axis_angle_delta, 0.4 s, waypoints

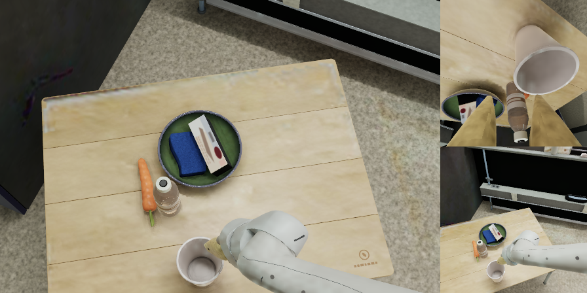R 430 50 171, 23 38 -90, -73 68 10, 53. Camera 150 13 1317, 39 5 -92, 14 -99 0

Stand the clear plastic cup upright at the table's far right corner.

position: 0.3 1.1 -5.4; rotation: 0.79 0.45 0.41 1.4; gripper: 5.2
